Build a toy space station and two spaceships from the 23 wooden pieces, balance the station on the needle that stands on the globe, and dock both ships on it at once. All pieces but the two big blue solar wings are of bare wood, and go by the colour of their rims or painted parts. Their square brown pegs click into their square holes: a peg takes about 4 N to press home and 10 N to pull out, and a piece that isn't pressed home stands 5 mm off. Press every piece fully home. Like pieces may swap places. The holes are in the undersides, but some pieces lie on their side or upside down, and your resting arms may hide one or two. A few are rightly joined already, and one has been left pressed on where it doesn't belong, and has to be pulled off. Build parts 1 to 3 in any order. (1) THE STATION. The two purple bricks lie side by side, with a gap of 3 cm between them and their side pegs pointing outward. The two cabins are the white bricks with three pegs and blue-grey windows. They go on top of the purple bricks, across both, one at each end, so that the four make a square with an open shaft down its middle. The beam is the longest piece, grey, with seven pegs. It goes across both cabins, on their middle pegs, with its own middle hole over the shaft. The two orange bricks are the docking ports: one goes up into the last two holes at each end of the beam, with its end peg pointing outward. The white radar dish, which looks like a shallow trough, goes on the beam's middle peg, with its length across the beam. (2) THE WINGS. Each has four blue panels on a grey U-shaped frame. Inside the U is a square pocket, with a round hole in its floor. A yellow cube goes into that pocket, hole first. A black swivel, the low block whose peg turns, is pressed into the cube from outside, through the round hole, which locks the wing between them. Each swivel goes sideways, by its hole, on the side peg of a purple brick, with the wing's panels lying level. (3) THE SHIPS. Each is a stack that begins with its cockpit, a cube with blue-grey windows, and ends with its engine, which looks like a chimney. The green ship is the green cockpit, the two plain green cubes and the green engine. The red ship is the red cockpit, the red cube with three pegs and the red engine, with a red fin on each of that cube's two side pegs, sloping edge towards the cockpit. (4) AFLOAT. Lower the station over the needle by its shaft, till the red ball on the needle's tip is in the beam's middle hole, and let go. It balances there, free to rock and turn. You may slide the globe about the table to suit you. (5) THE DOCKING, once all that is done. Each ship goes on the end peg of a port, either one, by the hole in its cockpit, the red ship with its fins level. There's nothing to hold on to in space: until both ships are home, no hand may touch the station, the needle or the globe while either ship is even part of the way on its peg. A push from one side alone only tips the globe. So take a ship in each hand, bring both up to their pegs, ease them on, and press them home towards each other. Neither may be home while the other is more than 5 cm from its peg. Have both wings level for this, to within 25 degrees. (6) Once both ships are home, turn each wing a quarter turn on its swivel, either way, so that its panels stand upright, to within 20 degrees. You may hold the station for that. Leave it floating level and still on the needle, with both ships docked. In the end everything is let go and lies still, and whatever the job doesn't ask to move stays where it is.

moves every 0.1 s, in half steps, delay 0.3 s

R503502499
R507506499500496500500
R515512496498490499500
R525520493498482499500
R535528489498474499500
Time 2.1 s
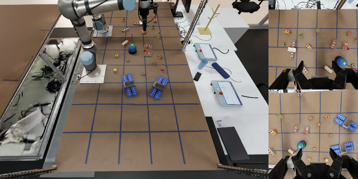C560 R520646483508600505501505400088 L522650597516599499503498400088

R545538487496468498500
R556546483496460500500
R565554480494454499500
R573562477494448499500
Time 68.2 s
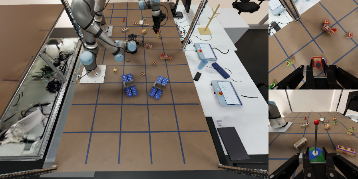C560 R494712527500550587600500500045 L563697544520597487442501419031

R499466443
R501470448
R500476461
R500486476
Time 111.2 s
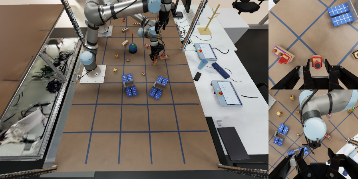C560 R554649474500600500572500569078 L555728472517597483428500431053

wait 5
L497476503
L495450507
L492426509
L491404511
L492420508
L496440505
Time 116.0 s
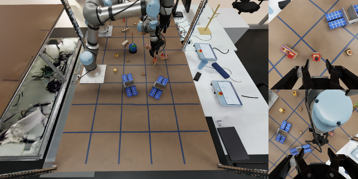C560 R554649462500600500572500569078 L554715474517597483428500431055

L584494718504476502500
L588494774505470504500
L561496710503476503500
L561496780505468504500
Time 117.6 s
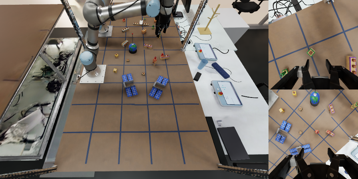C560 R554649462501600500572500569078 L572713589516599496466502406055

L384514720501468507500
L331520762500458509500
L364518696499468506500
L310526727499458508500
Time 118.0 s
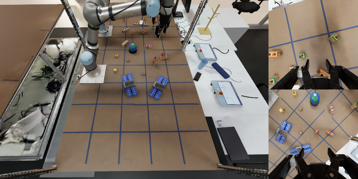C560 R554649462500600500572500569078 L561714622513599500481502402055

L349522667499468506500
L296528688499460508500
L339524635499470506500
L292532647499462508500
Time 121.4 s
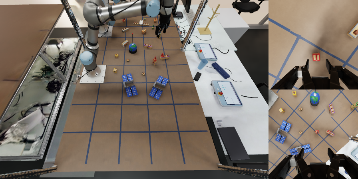C560 R554649462500600500572500569078 L461734686500600501551501414055

L498538499
L500534500
L500530500
L500526500
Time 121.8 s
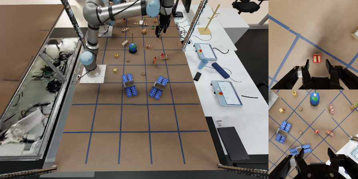C560 R554649462500600500572500569078 L460738686500600500554500416055

L500520500
L500516500
L500512500
L500508500500500500460
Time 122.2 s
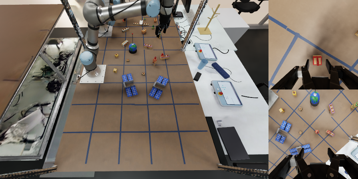C560 R554649462500600500572500569078 L460742686500600500554500416055

L500504500500498500460
L500502500500498500460
hold
L500502500500500500460
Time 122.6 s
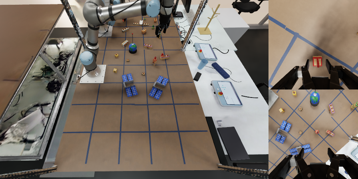C560 R554649462500600500572500569078 L460743686500600500554500416055

L500502500500500500469
L500502500500500500469
L500500500500500500469
hold
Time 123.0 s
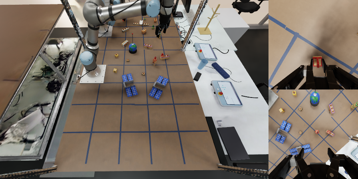C560 R554649462500600500572500569078 L460743686500600500554500416031

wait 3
L500460500
L500420500
L500422500
L501436503
L499460502
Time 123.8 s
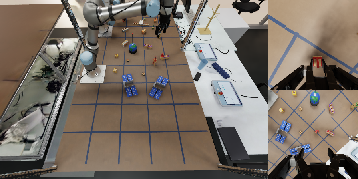C560 R554649462500600500572500569078 L460742686500600500554500416031

L499478502
L501488503
L501492503
L501496503
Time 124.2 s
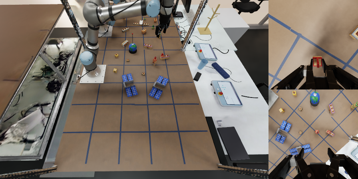C560 R554649462500600500572500569078 L460735686500600500554500416031

hold
hold
hold
hold
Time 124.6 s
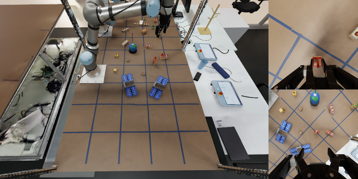C560 R554649462500600500572500569078 L460733686500600500554500416031

R500500500500498500500
R502504501500492500500
R504510502500484500500
R506518502500474500500
R507528503499464502500
R511538505499454502500
R512546507499444502500
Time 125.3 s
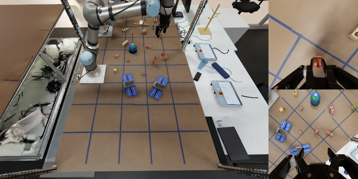C560 R554649462501600500570500571078 L461733687500600500554500416031

R514552508500434500500
R514558508500426500500
R514562508500420500500
R514566508500416500500
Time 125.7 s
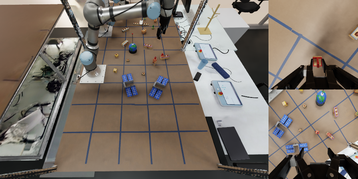C560 R555653463500600500556500583078 L460733687500600500554500416031

R513570510499412502500
R513572510499410502500
R512572512499410502500
R510572511500410500500
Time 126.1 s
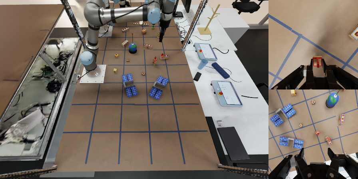C560 R557660464500600500527500596078 L460733687500600500554500416031

R509570510500412500500
R507568509500414500500
R507566509500418500500
R505562509500422500500
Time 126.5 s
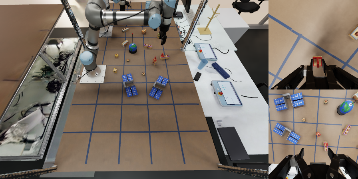C560 R558668465500600500489500599078 L460733686500600500554500416031

R505556509500430500500
R503550508500438500500
R501544507500446500500
R501536507500456500500
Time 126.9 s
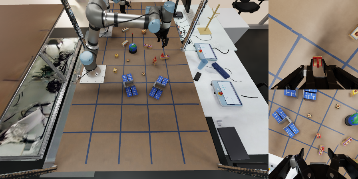C560 R559675466500600500456500590078 L460733686500600500554500416031

R499526506500468500500
R500518504500480500500
R500512504500488500500
R499508502
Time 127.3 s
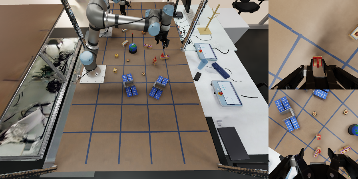C560 R559680466501600500436501577078 L460733686500600500554500416031

R499506502
R499504502
R499504502
hold
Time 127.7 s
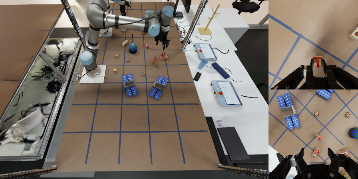C560 R559682467501600500431501573078 L460733686500600500554500416031

hold
hold
hold
R500504500499494502500
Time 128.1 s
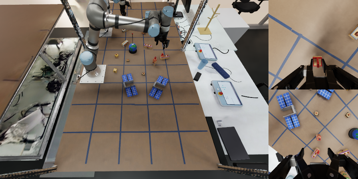C560 R559682467501600500431501572078 L460733686500600500554500416031

R502510501499486502500
R501518503499474502500
R501526503500464500500
R498532504500452500500
R498542506500444500500
R497548507500434500500
